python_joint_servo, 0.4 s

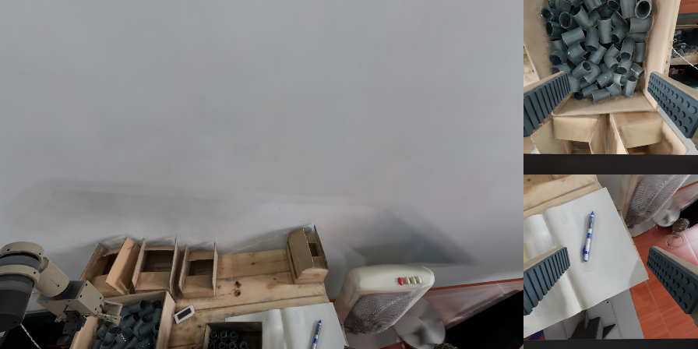R joints 98 -113 28 87 -41 -97 -109, 319 -181 137, 45 -13 -88, -28 -96 0, 76. L joints -124 -52 154 -123 -36 95 108, 389 404 164, 0 0 -100, -5 100 -1, 76. Base. Head 0 42. Camera 169 -1 854, 75 1 -66, 1 -100 0
right.servo_j([1.718, -1.973, 0.483, 1.510, -0.718, -1.698, -1.900])
right.gripper.move(0.076)
left.servo_j([-2.157, -0.910, 2.695, -2.139, -0.629, 1.665, 1.882])
left.gripper.move(0.076)
base.move(0.000, 0.000, 0.000)
head.move(0.000, 0.724)

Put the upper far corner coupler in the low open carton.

base.move(0.020, 0.002, -0.006)
